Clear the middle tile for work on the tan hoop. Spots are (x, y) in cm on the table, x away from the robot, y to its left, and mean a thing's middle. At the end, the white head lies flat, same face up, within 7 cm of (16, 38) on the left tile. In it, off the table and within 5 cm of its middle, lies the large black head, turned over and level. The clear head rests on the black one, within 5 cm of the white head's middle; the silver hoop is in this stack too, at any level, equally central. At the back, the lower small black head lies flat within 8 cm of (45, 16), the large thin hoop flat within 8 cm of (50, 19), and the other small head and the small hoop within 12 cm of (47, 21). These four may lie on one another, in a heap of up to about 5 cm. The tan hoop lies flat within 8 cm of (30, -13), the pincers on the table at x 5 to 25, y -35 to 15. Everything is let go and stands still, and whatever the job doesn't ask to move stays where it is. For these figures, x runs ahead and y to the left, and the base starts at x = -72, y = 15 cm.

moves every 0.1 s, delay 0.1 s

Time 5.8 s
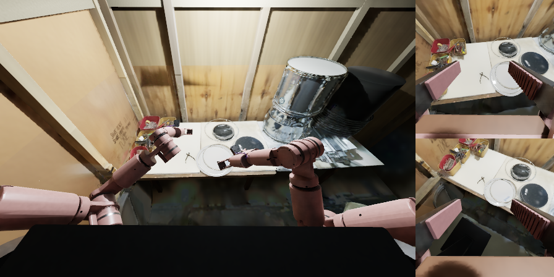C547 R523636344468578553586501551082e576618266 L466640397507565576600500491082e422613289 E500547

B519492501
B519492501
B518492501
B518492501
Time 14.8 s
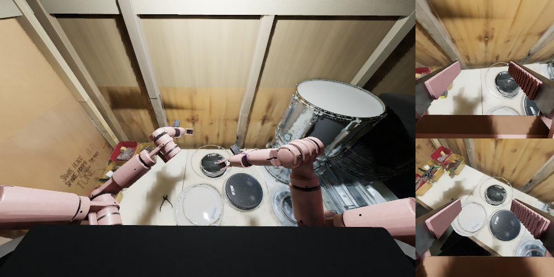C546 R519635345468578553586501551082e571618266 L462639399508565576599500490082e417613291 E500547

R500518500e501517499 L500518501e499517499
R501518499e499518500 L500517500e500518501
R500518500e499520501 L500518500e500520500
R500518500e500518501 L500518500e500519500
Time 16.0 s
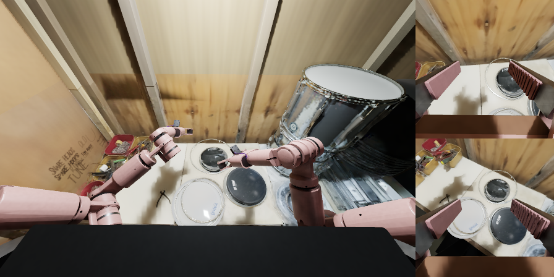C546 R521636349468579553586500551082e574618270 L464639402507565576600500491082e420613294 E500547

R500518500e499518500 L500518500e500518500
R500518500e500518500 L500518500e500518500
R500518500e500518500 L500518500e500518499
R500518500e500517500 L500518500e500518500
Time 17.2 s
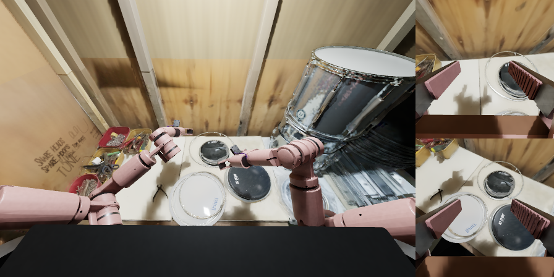C547 R521637346468579553586500551082e573619267 L464641399508565576600500490082e419614292 E500547

R500518500e499518500 L500518500e500518499
R500517500e499518500 L500518500e500518499
R500518500e500518500 L500518500e499518499
R500518500e500518500 L500518500e499518500
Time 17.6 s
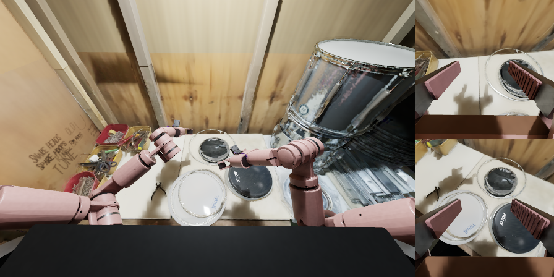C547 R520637342468579553586500551082e573619264 L464641396508565576599500490082e419615289 E500547

R500518500e500518500 L499518500e499519500
R500518500e500518500 L500518500e500519499
R500518500e500518500 L500519500e500518499
R500518500e500518500 L500519500e499518500
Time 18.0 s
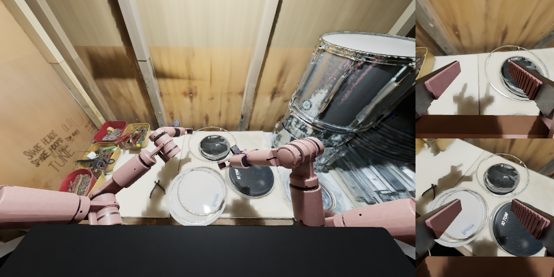C547 R522637338468578553586500551082e575619260 L465641392508565576599500490082e420615285 E500547

R500518500e500518500 L500518500e499518500
R500518500e500518500 L500518500e500518500
R500518500e500518500 L500518500e500518499
R500518500e500518500 L499518500e500518500
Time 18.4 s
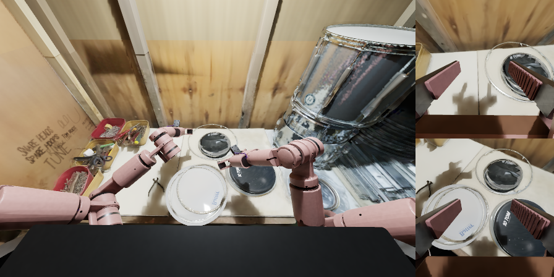C547 R521637344468578553586500551082e574619266 L465641398508565576599500490082e420614291 E500547

R500518500e500518500 L500518500e500518500
R500518500e500518500 L500518500e500518500
R500518500e500518500 L500518500e500518500
R500518500e500518500 L500518500e500518500
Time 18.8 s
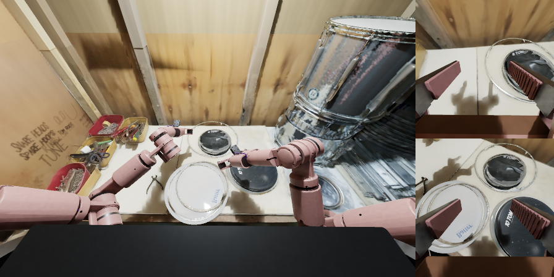C547 R522637347468578553586500551082e575619269 L465640400507565576600500490082e420614293 E500547

R500518500e500518500 L500518500e500518500
R500518500e500518500 L500518500e500518500
R500518500e500518500 L500518500e500518500
R500512500e500512500 L500512501e500512500
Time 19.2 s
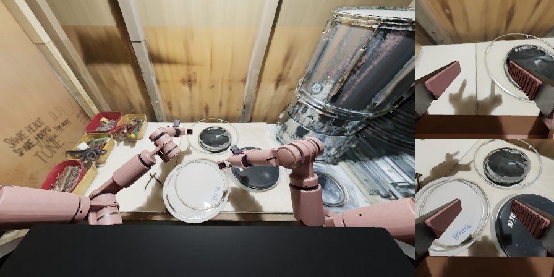C547 R520636339468578553586500551082e573617260 L464640392508565576599500490082e418613285 E500547

R500506500e500506500 L500506500e500506500
R500503500e500503500 L500503500e500504500
R500503499e499504501 L500503500e500504500
R500503500e499505501 L500503500e500505500
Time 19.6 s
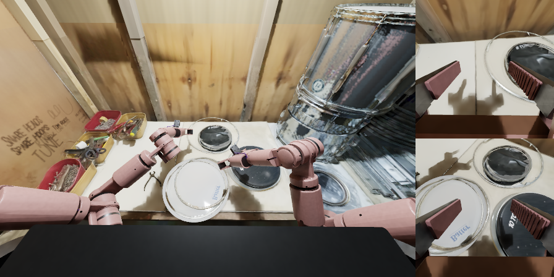C547 R519639344468578554586500551082e572621265 L463643398508565576599500489082e417616290 E500547

R500503500e498505502 L500503500e500506501
R500503500e499504501 L500503500e499505500
R500503500e499503500 L500503500e500504500
R500503500e499504501 L500503500e500505500
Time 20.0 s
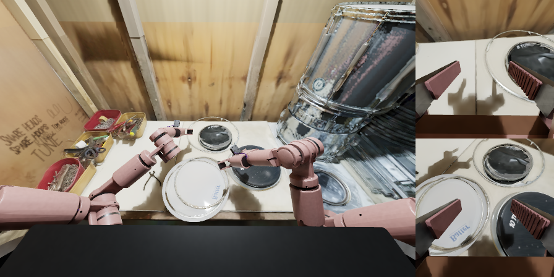C547 R519639344468578553586500551082e572621265 L463643398508565576599500490082e417616290 E500547

R500503500e498505501 L500503500e500505500
R500503500e497505502 L500503500e500506501
R500503500e497506502 L500503500e500507501
R499503501e499505501 L500503500e500505500
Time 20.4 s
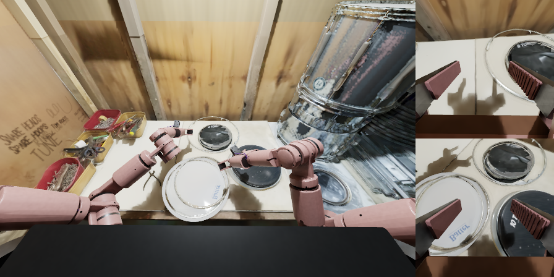C546 R521633345468579553586500551082e574615266 L465637399508565576599500490082e419610291 E500547

R500503500e500503500 L500503500e500504499
R500503500e499504500 L500503500e500504500
R500503500e499504501 L500503500e500505500
R500503500e498505502 L500503500e500506501
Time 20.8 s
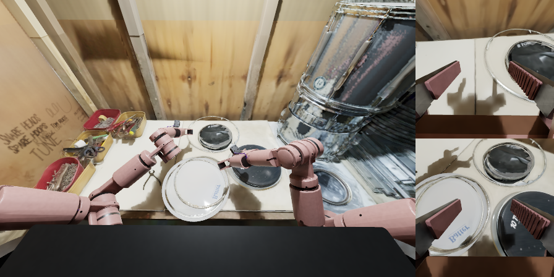C546 R521633346468578554586500551082e574615266 L465637399508565576599500490082e419610291 E500547

R500503500e497506502 L500503499e500507501
R500503500e499504501 L500503500e500505500
R500502500e500503500 L500503500e500503500
Re499502501 L500502500e500503500
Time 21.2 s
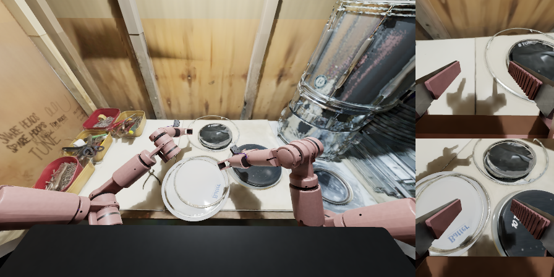C547 R525637343468578553586500551082e578619264 L469641396508565576600500490082e423614289 E500547

Re499502501 Le500503500
Re499502501 Le500503500
Re499502501 Le500503500
Re499502501 Le500503500
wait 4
R501511503500499500483 L501506509500500500493
R502520506500499500483 L502511517500500500493
